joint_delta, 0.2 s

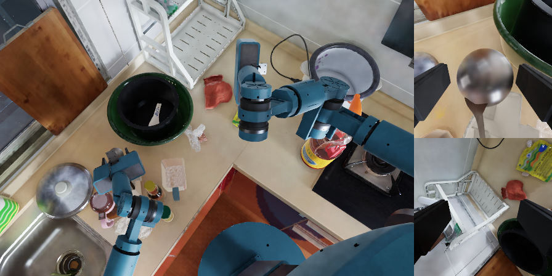R joints 164 -101 27 85 16 -132 1, 566 -221 402, 58 -42 -70, -57 41 -72, 72. L joints -109 -89 140 -96 18 74 -46, 636 209 148, 72 -9 -68, -12 -99 -1, 71. Camera 207 139 1074, 32 -22 -92, -56 -83 0

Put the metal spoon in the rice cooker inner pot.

L501501496519501475497501
